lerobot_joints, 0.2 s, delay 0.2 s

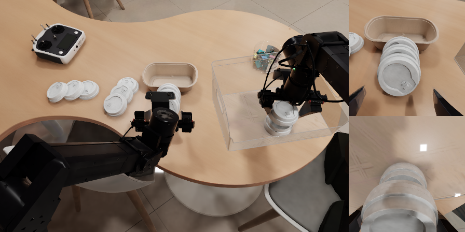R joints 4 123 112 -76 -1 10, 428 -279 76, -1 0 -100, -12 -99 0, 82. L joints -40 110 58 21 -30 -17, 445 61 65, 87 -6 -48, -7 -100 1, 88. Camera 2 2 699, 56 4 -83, 1 -100 -5
{"right_j1.pos": 3.9, "right_j2.pos": 123.1, "right_j3.pos": 111.7, "right_j4.pos": -76.1, "right_j5.pos": -0.6, "right_j6.pos": 9.6, "right_grip.pos": 93, "left_j1.pos": -40.4, "left_j2.pos": 109.6, "left_j3.pos": 58.2, "left_j4.pos": 21.2, "left_j5.pos": -30.4, "left_j6.pos": -17.1, "left_grip.pos": 100}

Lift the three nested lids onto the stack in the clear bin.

{"right_j1.pos": 3.9, "right_j2.pos": 123.2, "right_j3.pos": 104.3, "right_j4.pos": -68.4, "right_j5.pos": -0.5, "right_j6.pos": 9.8, "right_grip.pos": 75, "left_j1.pos": -37.3, "left_j2.pos": 117.7, "left_j3.pos": 64.2, "left_j4.pos": 24.4, "left_j5.pos": -27.1, "left_j6.pos": -16.0, "left_grip.pos": 100}
